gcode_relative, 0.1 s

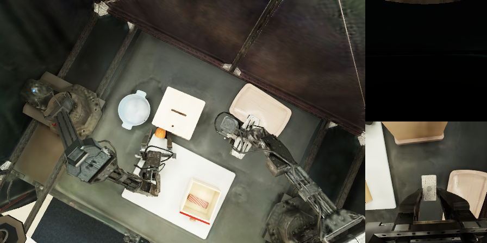R 200 -111 64, 1 34 -94, 100 0 1, 35. L 83 143 26, 91 36 -22, -37 93 1, 60. Camera 76 38 982, 9 4 -100, 46 -89 0

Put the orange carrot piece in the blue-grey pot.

T1 G91 G1 X20.5 Y-9.8 Z0.0 A0.0 B0.0 C0.0 S0.0
T2 G91 G1 X0.0 Y0.0 Z0.0 A0.0 B0.0 C0.0 S60.0
